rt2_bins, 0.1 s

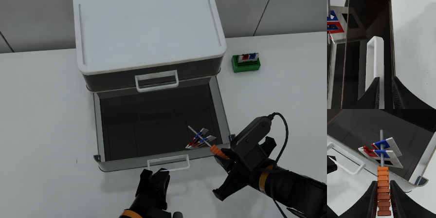R 191 -126 221, 55 43 -72, 61 -79 -1, 14. L 179 4 147, 77 -49 -41, -49 -3 -87, 13. Camera 5 23 950, 39 -4 -92, -9 -100 0

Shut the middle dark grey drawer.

0 123 124 129 127 128 129 255 128 128 128 128 128 128 235
